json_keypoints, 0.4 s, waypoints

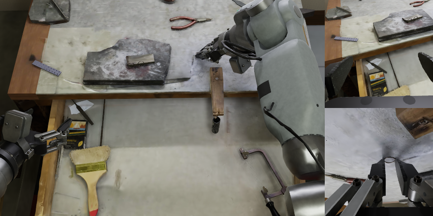R 800 -51 10, 41 48 -77, -76 65 0, 18. L 558 269 111, 84 -23 -50, -26 -96 0, 84. Camera 117 -9 859, 52 5 -85, 2 -100 -5
{"right": {"points": [751.0, -109.1, 103.0, 814.4, -63.2, 10.1, 785.5, -38.8, 10.1]}, "left": {"points": [457.8, 296.5, 171.0, 544.3, 218.9, 111.3, 571.7, 319.0, 110.9]}}

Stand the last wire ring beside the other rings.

{"right": {"points": [748.4, -96.9, 132.3, 810.0, -53.3, 37.5, 780.3, -39.0, 30.8]}, "left": {"points": [457.6, 296.5, 170.7, 544.1, 218.7, 111.0, 571.6, 319.0, 110.7]}}
